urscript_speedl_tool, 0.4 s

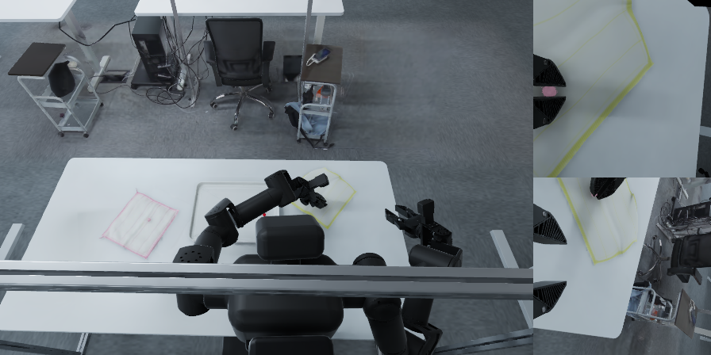R 482 1078 559, -30 56 77, 93 0 36, 41. L 240 1225 671, 64 77 9, 13 1 -99, 13. Camera 1246, -1 83 55, 100 1 0

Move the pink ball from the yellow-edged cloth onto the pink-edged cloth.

speedl(in_tool([0.000, 0.000, 0.000, 0.00, 0.00, 0.00]), a=5) # right
rq_move(155) # right
speedl(in_tool([0.000, 0.000, -0.001, -0.01, 0.00, -0.01]), a=5) # left
rq_move(237) # left
